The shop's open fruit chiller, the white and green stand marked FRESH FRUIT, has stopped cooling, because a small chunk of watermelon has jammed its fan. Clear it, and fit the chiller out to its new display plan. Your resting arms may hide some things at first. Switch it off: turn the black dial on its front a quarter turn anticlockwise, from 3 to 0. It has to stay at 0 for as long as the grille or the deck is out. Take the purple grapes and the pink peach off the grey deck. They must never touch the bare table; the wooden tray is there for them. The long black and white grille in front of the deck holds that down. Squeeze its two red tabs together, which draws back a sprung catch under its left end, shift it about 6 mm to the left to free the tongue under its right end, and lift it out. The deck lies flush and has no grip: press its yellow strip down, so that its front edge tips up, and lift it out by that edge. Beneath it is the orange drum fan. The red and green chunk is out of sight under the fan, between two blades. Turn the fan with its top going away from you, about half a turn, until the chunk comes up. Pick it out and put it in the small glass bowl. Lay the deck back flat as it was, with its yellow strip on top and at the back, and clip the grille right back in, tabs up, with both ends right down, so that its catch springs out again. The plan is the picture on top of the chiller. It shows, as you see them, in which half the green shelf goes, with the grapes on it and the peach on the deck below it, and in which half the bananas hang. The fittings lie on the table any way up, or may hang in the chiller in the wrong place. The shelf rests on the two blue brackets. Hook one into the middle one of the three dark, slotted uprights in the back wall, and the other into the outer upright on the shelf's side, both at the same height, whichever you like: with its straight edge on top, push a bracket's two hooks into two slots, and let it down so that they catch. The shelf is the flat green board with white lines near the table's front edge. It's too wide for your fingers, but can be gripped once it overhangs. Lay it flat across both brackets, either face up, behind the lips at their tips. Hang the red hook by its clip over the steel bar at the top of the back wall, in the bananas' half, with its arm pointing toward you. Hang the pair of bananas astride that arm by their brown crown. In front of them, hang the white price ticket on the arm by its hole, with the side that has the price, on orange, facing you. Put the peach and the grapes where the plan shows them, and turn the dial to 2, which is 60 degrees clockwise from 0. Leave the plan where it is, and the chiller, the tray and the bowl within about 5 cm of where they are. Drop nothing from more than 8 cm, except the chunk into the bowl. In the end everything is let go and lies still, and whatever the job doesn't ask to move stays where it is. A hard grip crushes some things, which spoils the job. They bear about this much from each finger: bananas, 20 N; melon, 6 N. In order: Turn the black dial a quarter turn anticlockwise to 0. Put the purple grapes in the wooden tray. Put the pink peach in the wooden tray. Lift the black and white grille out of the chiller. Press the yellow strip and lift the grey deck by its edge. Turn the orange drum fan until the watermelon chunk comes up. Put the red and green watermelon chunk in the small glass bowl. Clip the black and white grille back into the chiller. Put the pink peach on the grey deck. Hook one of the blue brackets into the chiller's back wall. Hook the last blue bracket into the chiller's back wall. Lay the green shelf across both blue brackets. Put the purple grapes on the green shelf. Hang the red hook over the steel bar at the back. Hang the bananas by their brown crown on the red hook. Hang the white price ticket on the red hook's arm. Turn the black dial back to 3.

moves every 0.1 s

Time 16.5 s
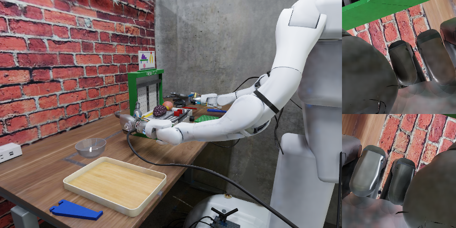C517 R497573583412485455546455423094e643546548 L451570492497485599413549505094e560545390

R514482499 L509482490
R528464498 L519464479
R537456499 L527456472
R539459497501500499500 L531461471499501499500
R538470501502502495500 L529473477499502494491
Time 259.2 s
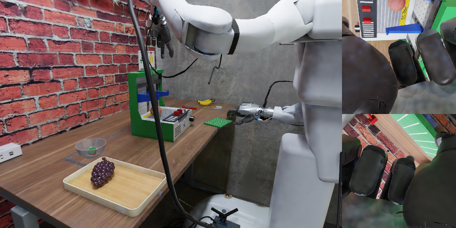C517 R591598537445569547554573458041e712525489 L494506482512599496450510586072e524492382

R502504495501503504500
R501503497
hold
hold
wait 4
R493507505
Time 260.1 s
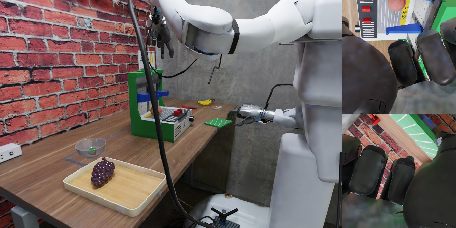C517 R592599536444566549551575457041e710527486 L494506482512599496450510586072e524492382

R487514510
R484515513
R486512514
R487508513
R489505512
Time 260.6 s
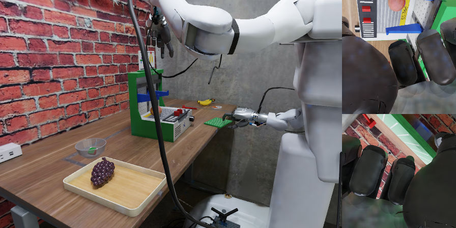C517 R586605541443566549551575457041e704533489 L494506482512599496450510586072e524492382

R490503511
R490502510
R490501510
R491501510
R495496507
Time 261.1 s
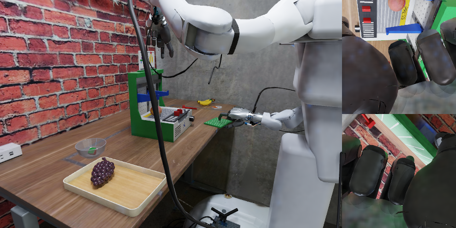C517 R581606545443566549551575457041e701537492 L494506482512599496450510586072e524492382

R498492503
R500488501
R501489500
R501489500500500500493
R501489500500500500493
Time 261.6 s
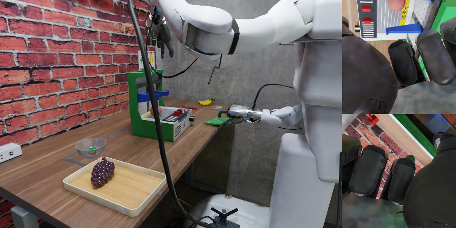C517 R580602546444566549550575457037e703535492 L494506482512599496450510586072e524492382

R500490499
R499491499
R499492499500500499489
R499492499500500499489
R499491499
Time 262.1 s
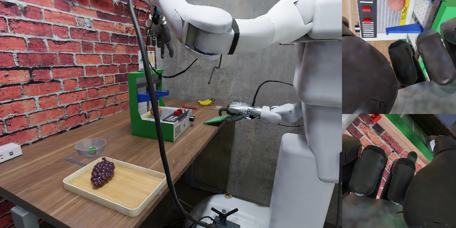C517 R579597546444567549551574457022e705534492 L494506482512599496450510586072e524492382

R499491499
R497491499501499500490
R496491500500499500489
R496491500500500500485
R496491501500500500490
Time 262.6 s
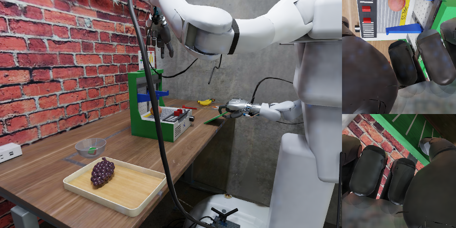C517 R578593546444567549551575457007e705533492 L494506482512599496450510586072e524492382

R498495500
R499497499
R501499499
hold
R501492499
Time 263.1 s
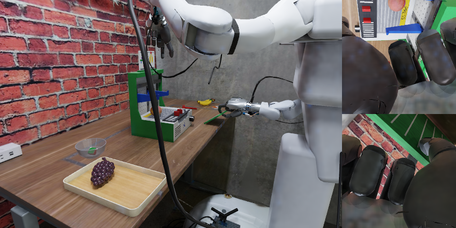C517 R577592546444567549551575457006e705533492 L494506482512599496450510586072e524492382

R500485499
R500480500
R500480500
R501480500
R501480501
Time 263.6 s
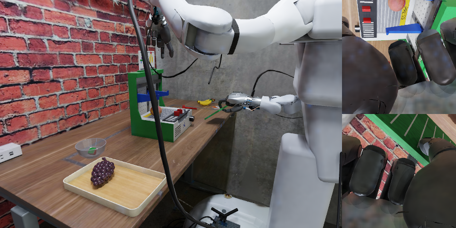C517 R577583546444567549551574457006e709530493 L494506482512599496450510586072e524492382

R501487501
R500494501
hold
hold
hold
hold
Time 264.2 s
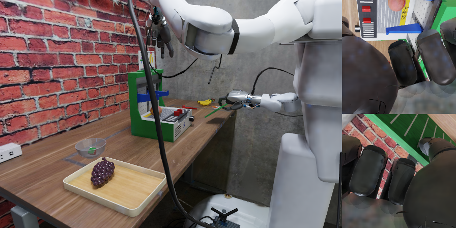C517 R577581546444567549551574457006e710529493 L494506482512599496450510586072e524492382

hold
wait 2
R491490500501495503497 L494509490505503500500
R482481500501490505497 L487518480510505500500
R477474503502489506497 L481527471510505499500
R474471504502488507497 L488520480505503498500
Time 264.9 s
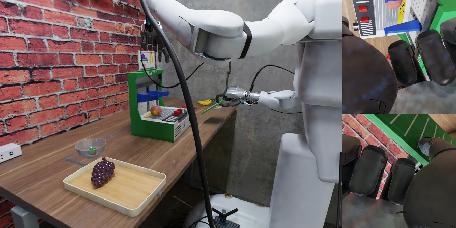C517 R571574546434563542552578464006e711529501 L489511475512599507456499590072e528495375

R473470503502487507497 L495510491
R476473504502489506497
R476473503502489506497
R474472502502487507497
R476473503502489507497
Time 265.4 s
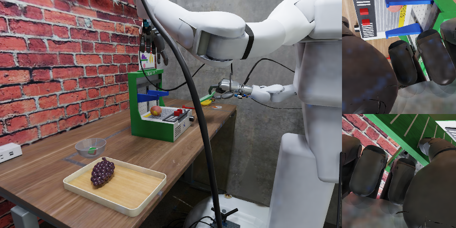C517 R559561546420554527549584477006e708531517 L489513474513599507456499590072e529496374

R475474502502489507497
R473475498501487507497
R477478499502489506497
R477480497502489506497
R474480492501488506497
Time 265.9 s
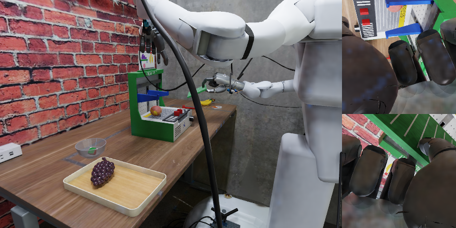C517 R547551543411545510544589488006e700534530 L489513474513599507456499590072e529496374

R476481494501490506497
R476483489501494505497
R474486483500496503497
R472483479500497503497
R480486486500498503497
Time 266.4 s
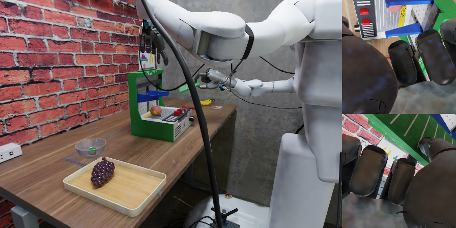C517 R536545537409541502540591493006e691539536 L489513474513599507456499590072e529496374

R481488483499498504497
R478491477499497503497
R475490472499497503497
R483492482500498502497
R483493481499498502497
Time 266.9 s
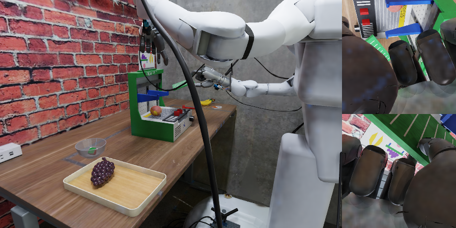C517 R526540527407536498536593495006e681545535 L489513474513599507456499590072e529496374

R479494476499497503497
R477492472499497504497
R483494481500498502497
R486494484500498502497
R486495485
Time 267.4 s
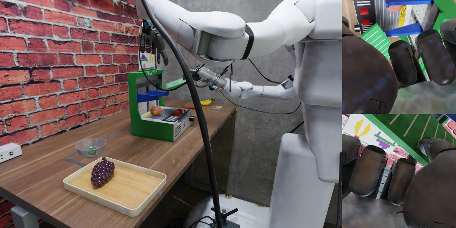C517 R518538518406533495533594496006e673550533 L489513474513599507456499590072e529496374

R487496485
R490496488499499501497
R492497490
R493497492500499501497
R493498493e492501503
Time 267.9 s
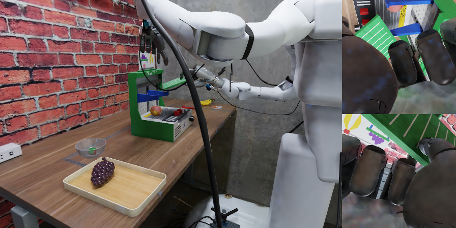C517 R514536512405531493532595496005e668552531 L489513474513599507456499590072e529496374

R494498494500499501498
R494498493
R494498494499499501498
R496498496
R498499498
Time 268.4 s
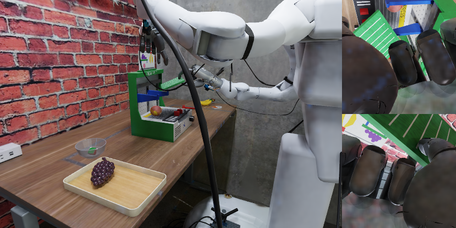C517 R512536510405531492531595496005e665552531 L489513474513599507456499590072e529496374

hold
hold
hold
Re497496514
Re495490528
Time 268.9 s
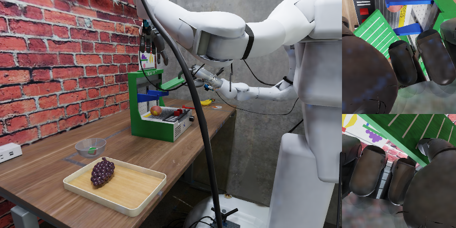C517 R511536510405530493531595495004e664551534 L489513474513599507456499590072e529496374

Re493487534
R500499497e491485535
Re488482537
R500502502e486479539
R501504503
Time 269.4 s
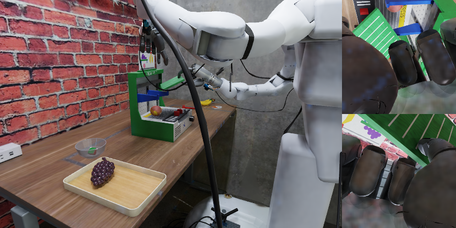C517 R511534508405529491530595496004e661546547 L489513474513599507456499590072e529496374

R501505505
R501505506
R500503505
R500502503
R500501502
